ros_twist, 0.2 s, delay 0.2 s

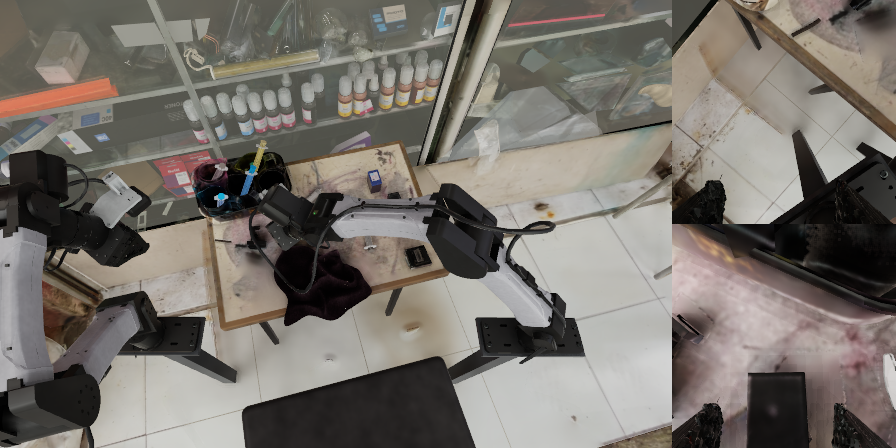R 252 132 30, 44 40 -81, 67 -74 0, 52. L 130 383 197, 31 -22 -93, -59 -81 0, 52. Camera -182 1 837, 48 1 -88, 0 -100 -1

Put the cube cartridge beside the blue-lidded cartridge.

right_twist: {linear: {x: 0.001, y: -0.003, z: -0.001}, angular: {x: 0.00, y: 0.00, z: 0.00}}
right_gripper: {position: 0.052}
left_twist: {linear: {x: 0.000, y: 0.000, z: 0.000}, angular: {x: 0.00, y: 0.00, z: 0.00}}
left_gripper: {position: 0.052}
